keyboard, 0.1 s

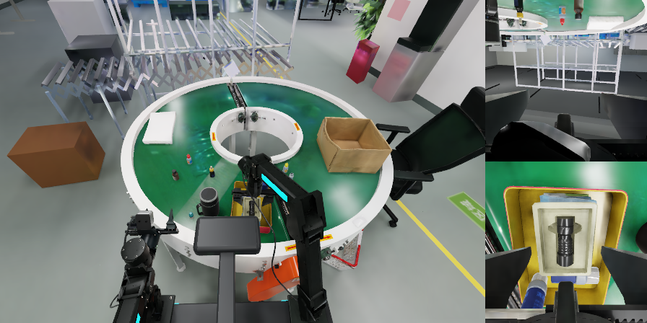R 64 751 479, -1 100 -1, -100 -1 3, 83. L -279 670 387, -3 6 100, -100 1 -3, 83. Camera 870, 2 72 70, 100 -3 0

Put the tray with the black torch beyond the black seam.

R> f8
